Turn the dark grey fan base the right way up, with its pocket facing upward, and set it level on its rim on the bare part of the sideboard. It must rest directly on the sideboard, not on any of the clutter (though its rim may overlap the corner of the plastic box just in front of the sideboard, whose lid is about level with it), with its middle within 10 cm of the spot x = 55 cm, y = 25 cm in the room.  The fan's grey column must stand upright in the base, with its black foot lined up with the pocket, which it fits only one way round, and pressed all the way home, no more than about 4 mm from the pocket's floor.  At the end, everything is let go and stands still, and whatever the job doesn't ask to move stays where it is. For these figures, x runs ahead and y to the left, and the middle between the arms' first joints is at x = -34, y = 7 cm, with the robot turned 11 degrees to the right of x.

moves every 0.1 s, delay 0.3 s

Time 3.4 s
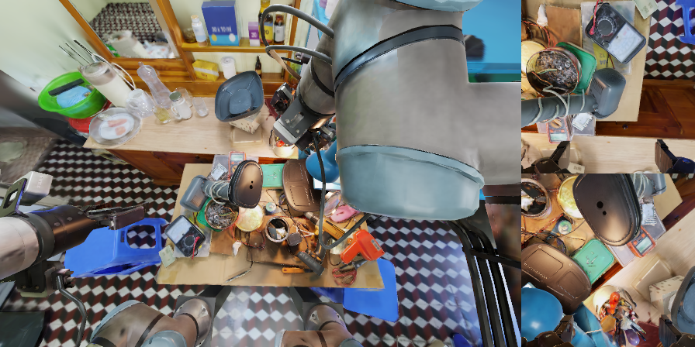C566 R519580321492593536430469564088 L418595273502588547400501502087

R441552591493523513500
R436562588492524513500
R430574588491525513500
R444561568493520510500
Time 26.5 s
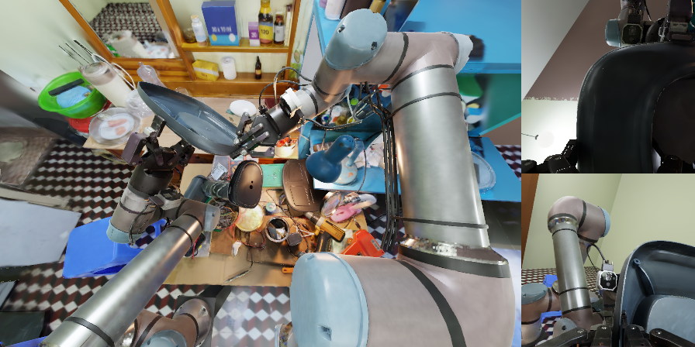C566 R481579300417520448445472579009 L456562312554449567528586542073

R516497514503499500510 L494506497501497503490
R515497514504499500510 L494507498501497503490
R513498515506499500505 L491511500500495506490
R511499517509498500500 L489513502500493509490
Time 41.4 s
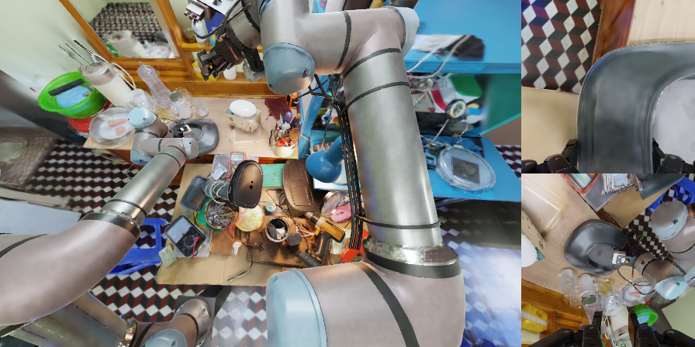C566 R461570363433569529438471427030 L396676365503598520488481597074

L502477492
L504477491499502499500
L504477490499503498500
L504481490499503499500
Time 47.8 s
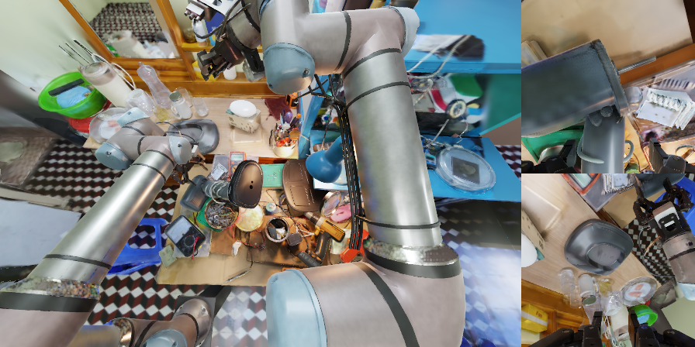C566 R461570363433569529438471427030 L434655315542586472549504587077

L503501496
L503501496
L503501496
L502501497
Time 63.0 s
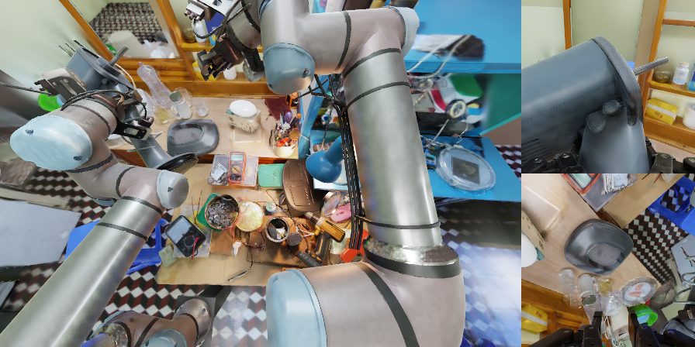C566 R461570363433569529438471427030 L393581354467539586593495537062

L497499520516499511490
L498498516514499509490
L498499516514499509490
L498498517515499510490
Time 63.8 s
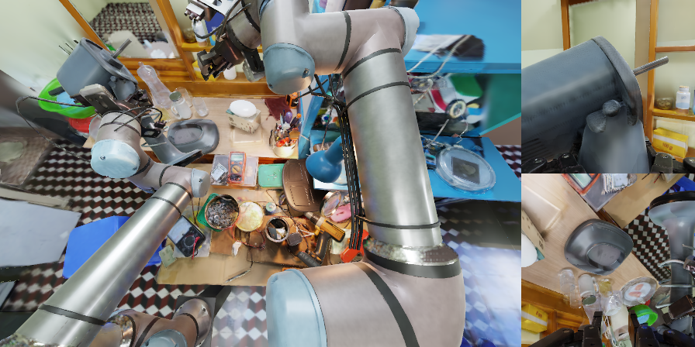C566 R461570363433569529438471427030 L392582363462513592593503538062

L497498519516499511490
L497497516514499509490
L497498516515499510490
L497498517515499510490
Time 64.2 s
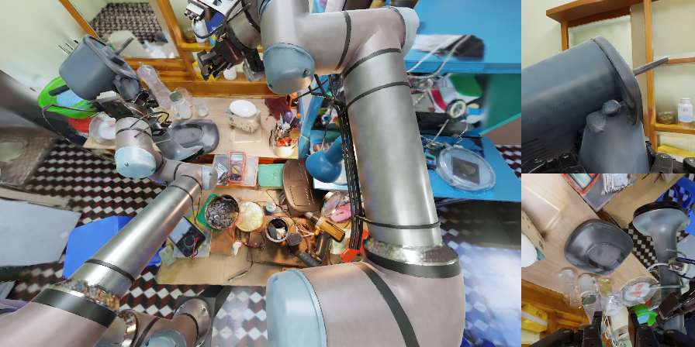C566 R461570363433569529438471427030 L392583368461499592592506539062

L497498519517499511490
L498498516514499509490
L498498517514499510490
L498498517515499510490
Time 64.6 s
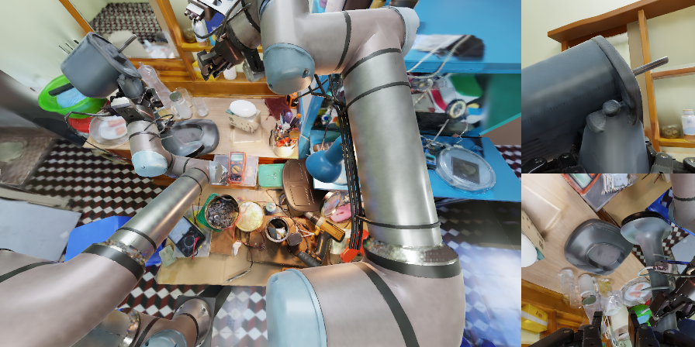C566 R461570363433569529438471427030 L392583372462485591591509540062

L498499519516499511490
L498498515514499509490
L498499515514499509490
L498499515514499509490
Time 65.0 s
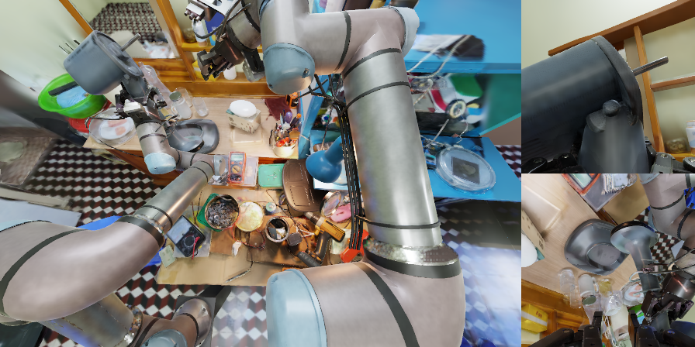C566 R461570363433569529438471427030 L392584377463472588590512542062

L498499515513499509490
L498499515513499509490
L498498511510499507490
L498499510509499506490
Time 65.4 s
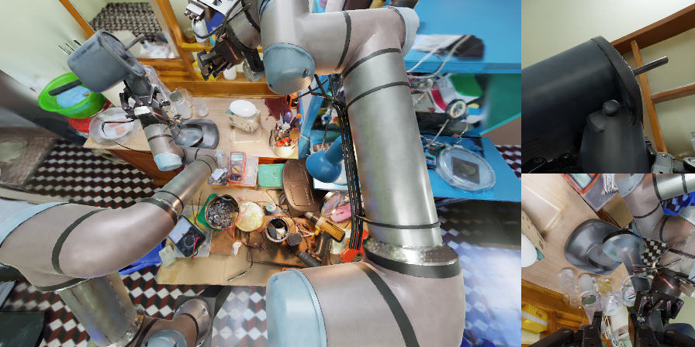C566 R461570363433569529438471427030 L392584381465459584589514544062

L498499510508499505490
L498500509507499504490
L498500509507500504490
L498500508506500504490
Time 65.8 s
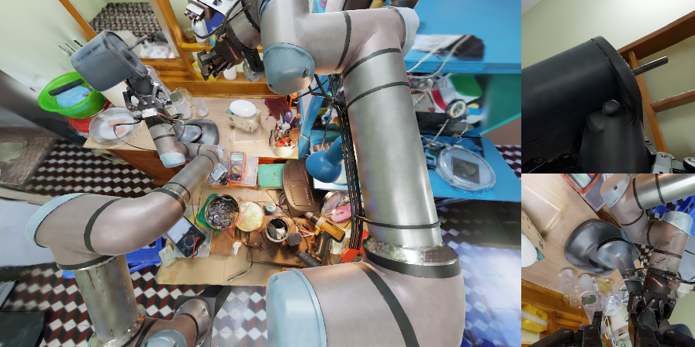C566 R461570363433569529438471427030 L391585385468450580588516546062

L498499508506500504490
L498499507505500503490
L498498505504500502490
L498498504503500502490
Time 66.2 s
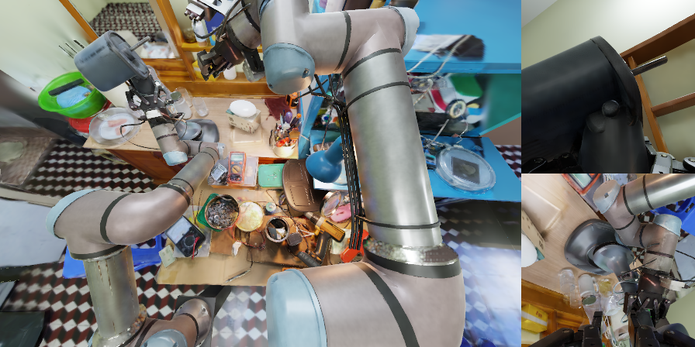C566 R461570363433569529438471427030 L391586387469445577587517547062

L498499504503500502490
L498499503503499502490
L498499503
L498498503
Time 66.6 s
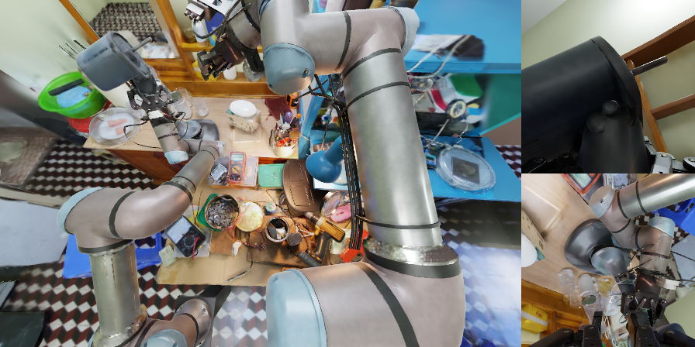C566 R461570363433569529438471427030 L391587389470442576587517547062

L499498503
L499498503
L499498502502500501490
L498498502
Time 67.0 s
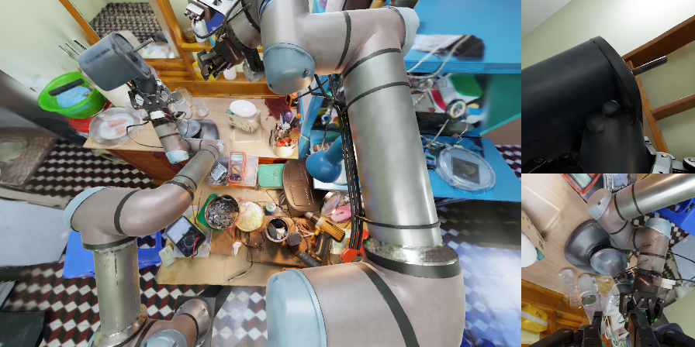C566 R461570363433569529438471427030 L391587390471440575586518548062

L498498502
L498498502
L498498502
L499498502
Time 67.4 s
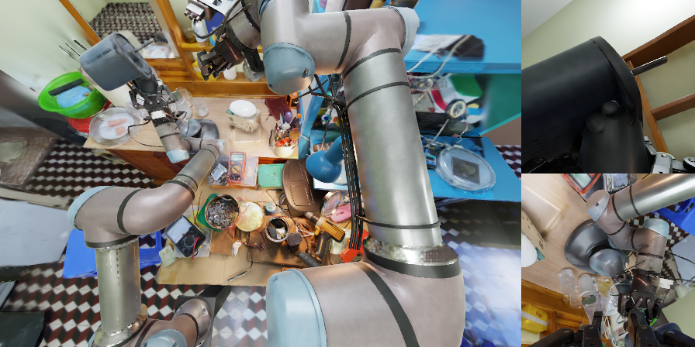C566 R461570363433569529438471427030 L391588391471440574586518548062

L499499502
L499499502
L499498501
L498498501
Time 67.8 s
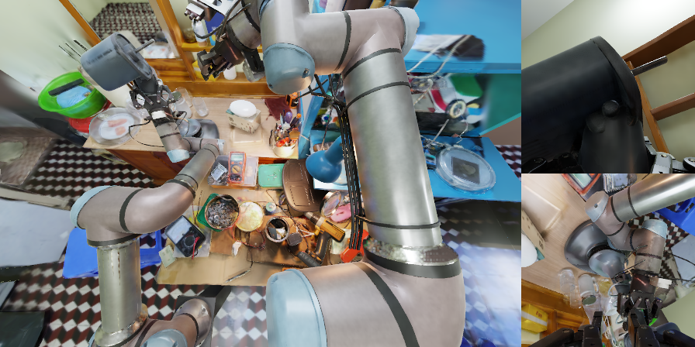C566 R461570363433569529438471427030 L391588392471439574586518548062

L498497500
L498497499
L499496499
L499496499
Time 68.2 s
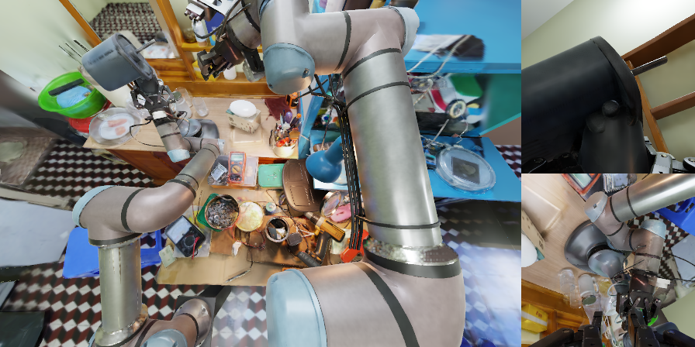C566 R461570363433569529438471427030 L391589392471439574586518548062

L499496499
L499496499
L499497499
L500498499
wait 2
L500500500
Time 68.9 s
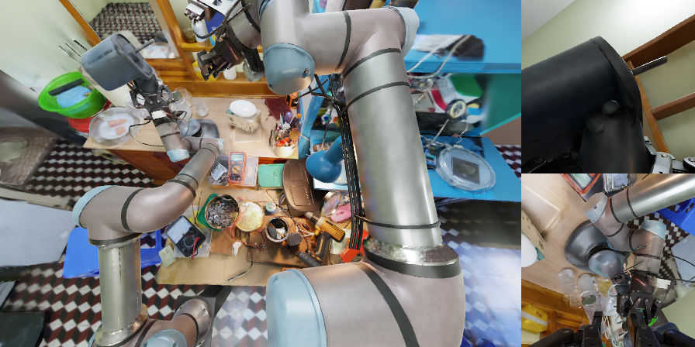C566 R461570363433569529438471427030 L390588392471439574586518548062

L499502501501499500490
L498506503500497499490
L496509504500495499490
L496512505499495499490
L497514505499496499490
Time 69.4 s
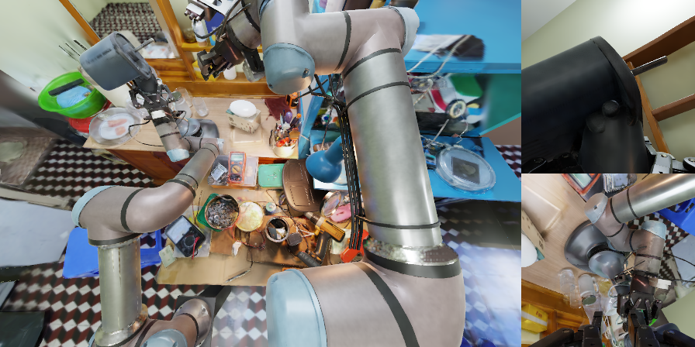C566 R461570363433569529438471427030 L390588392471438573586517548062

L497513505499496499490
L498514505499497499490
L498513504499497499490
L499513503
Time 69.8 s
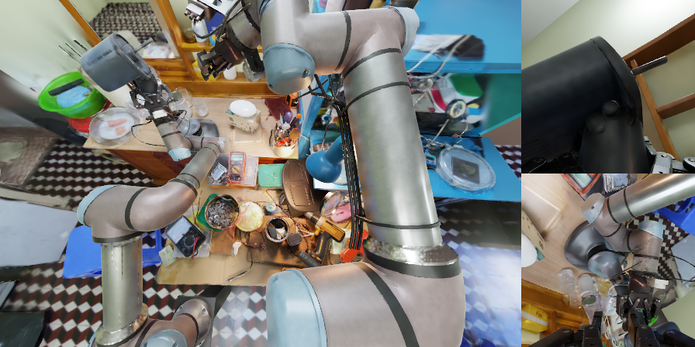C566 R461570363433569529438471427030 L389589392468439572584517552062

L499512503
L500512502
L500512502
L500510502
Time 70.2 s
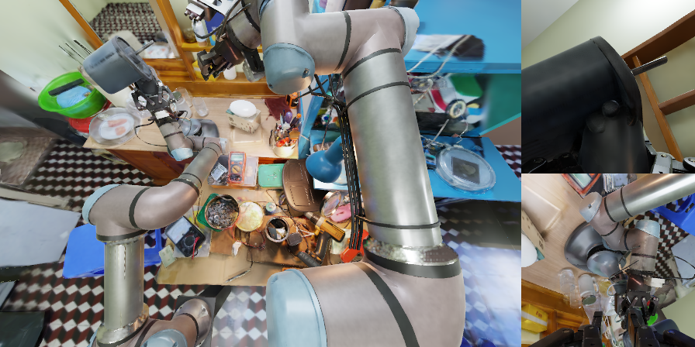C566 R461570363433569529438471427030 L388591393466439572583516554062

L501510502
L501509502
L501509501
L501509501
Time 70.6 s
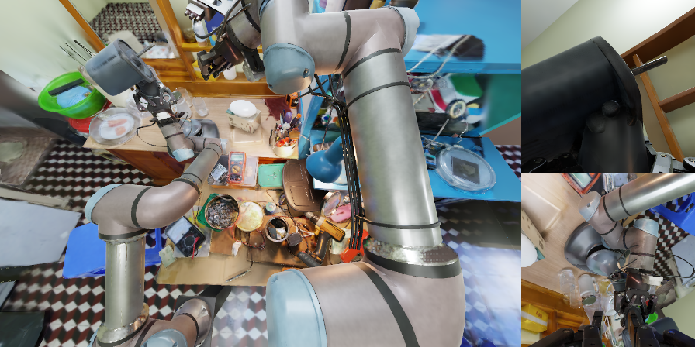C566 R461570363433569529438471427030 L388593393465439571583516554062

L501509501
L500509502
L500509502
L500509502
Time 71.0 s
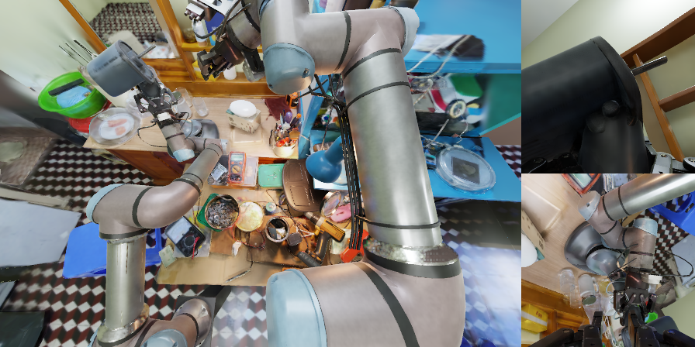C566 R461570363433569529438471427030 L388594393465439571583516554062

L500509502
L500508501
L501508501
L501508501
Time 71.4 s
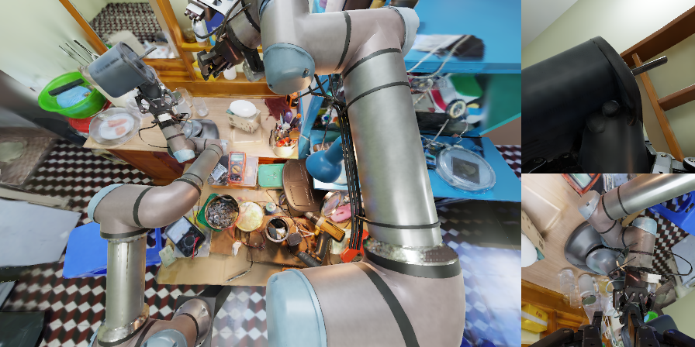C566 R461570363433569529438471427030 L388595393465439571583516554062

L501508501
L500508502
L500508502
L500508502
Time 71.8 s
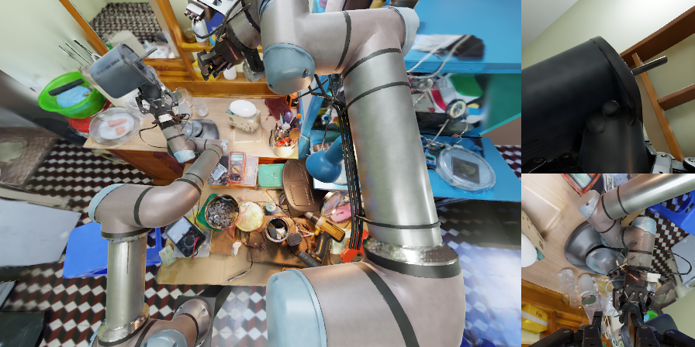C566 R461570363433569529438471427030 L388595393465439571583516554062

L500508502
L500508502
L501508502
L501508502
L501508502
L500508502
L500508502
L500508502
L500508502
L500508502
L500508502
L500507502
L500504502
L500502502
L501498501
L502495500
L502495499
L502496497
L502496497
L502497497
L501498498
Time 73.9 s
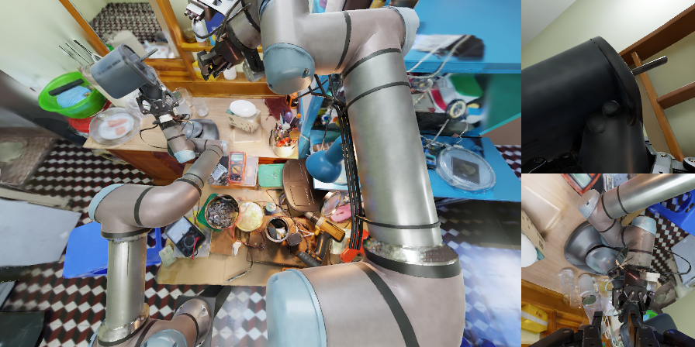C566 R461570363433569529438471427030 L388596393465440572583517554062

L501499498
L501499499
L501500499
L501501499
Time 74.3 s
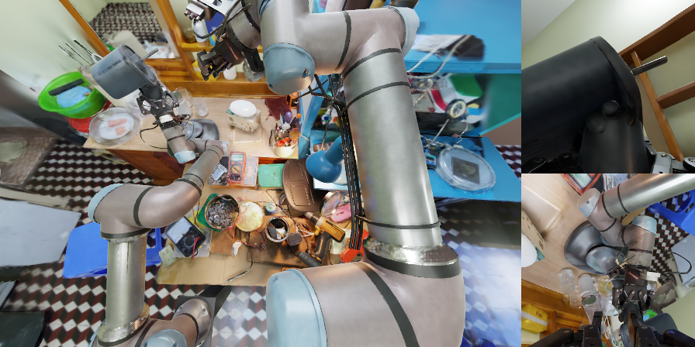C566 R461570363433569529438471427030 L389596393465440572583517554062

L501502499
L500503499
L500504500
L500503500
L500504500
L500504500
L500504501
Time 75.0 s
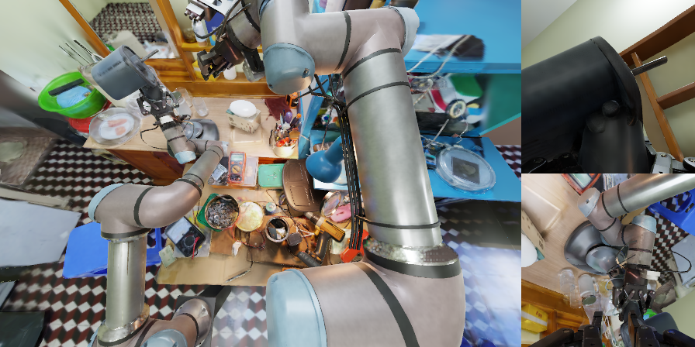C566 R461570363433569529438471427030 L389597392465439571583516554062

L501504501
L501504501
L501504501
L501504501
L500504501
L500504501
L500504501
L501504501
L501504501
L501504501
L501504501
L500504501
L500503501
L500502500
L500501500500500500514
L500500500
L501503500497501498511
L501506500494502496511
L501506500494502496510
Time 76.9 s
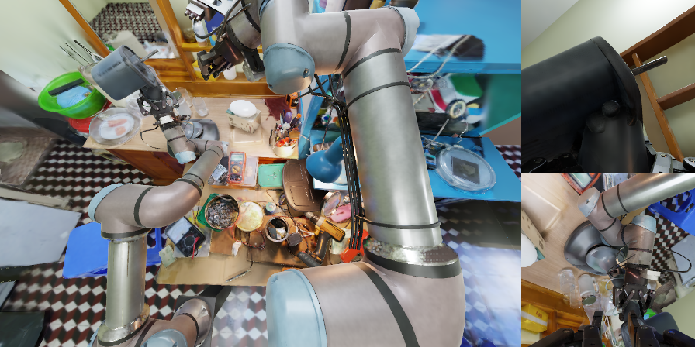C566 R461570363433569529438471427030 L389596392465439571583516554062

L500500500500500500500
hold
L500497499
L500496499
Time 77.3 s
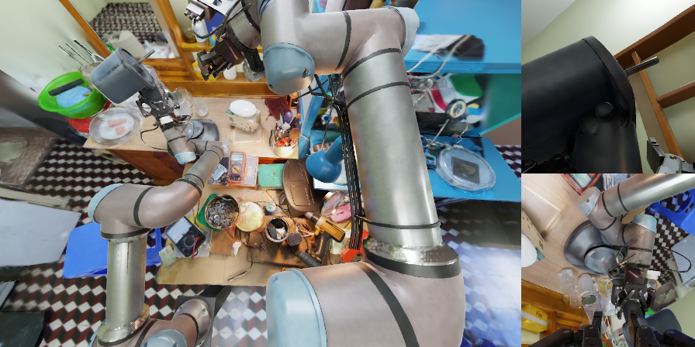C566 R461570363433569529438471427030 L389598392465441572583516553073

L500497500
hold
hold
hold
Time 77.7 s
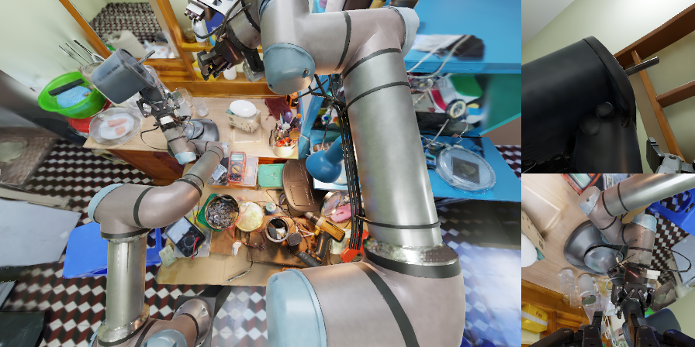C566 R461570363433569529438471427030 L389598392465440572583516554073

hold
hold
L500500500498500499500
L500501500497501498500
